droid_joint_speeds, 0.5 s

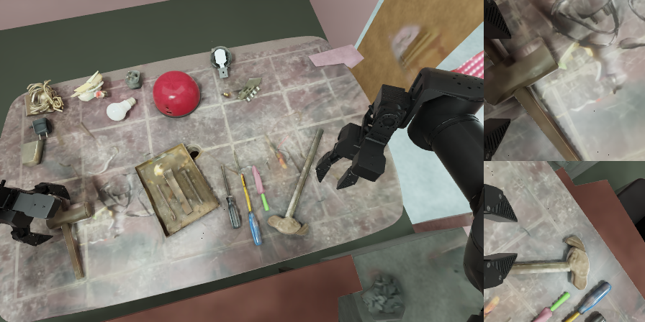R joints -100 -59 131 -49 -29 -68 85, 402 -428 108, -26 19 -95, 61 79 0, 42. L joints -106 48 -130 -80 15 1 -64, 496 312 40, -1 1 -100, -89 45 1, 98. Camera 275 -156 774, 33 -8 -94, -24 -97 0

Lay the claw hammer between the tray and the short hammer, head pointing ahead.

[-0.15, -0.10, 0.03, -0.65, 0.30, 0.51, -0.27, 0.60, -0.27, 0.24, -0.02, -0.23, -0.03, 0.00, -0.19, 0.00]
